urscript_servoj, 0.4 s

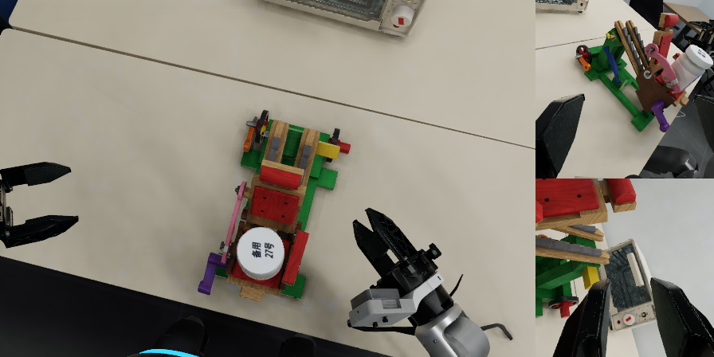R joints -4 -49 -17 -27 6 -20 38, 276 -131 201, 67 74 -4, 36 -27 89, 27. L joints -77 126 -80 -2 -104 21 -71, 223 226 219, 47 -85 -25, -71 -53 46, 81. Camera 143 -40 808, 25 6 -97, 23 -97 0
servoj([-0.0699, -0.8513, -0.2995, -0.4691, 0.1103, -0.3544, 0.6706]) # right
rq_move(169) # right
servoj([-1.3486, 2.1976, -1.3978, -0.0302, -1.8212, 0.3687, -1.2430]) # left
rq_move(4) # left

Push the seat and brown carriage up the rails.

servoj([0.0164, -0.6957, -0.3136, -0.4267, -0.1940, -0.8157, 0.5589]) # right
rq_move(173) # right
rq_move(0) # left
